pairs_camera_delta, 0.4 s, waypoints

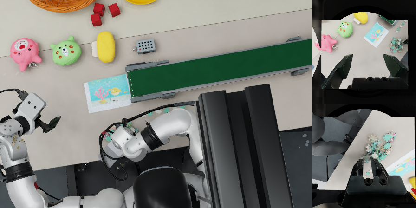R -84 107 1200, 5 6 100, -73 -68 7, 17. L -306 15 1097, 41 -36 84, 77 63 -11, 76. Camera 1240, 0 -16 -99

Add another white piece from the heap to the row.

R: position x=+139 y=-74 z=+12 rotation rx=-4.0 ry=-1.9 rz=-1.2 grip=-3 | L: position x=+0 y=+0 z=+0 rotation rx=-0.1 ry=+0.0 rz=-0.1 grip=-1
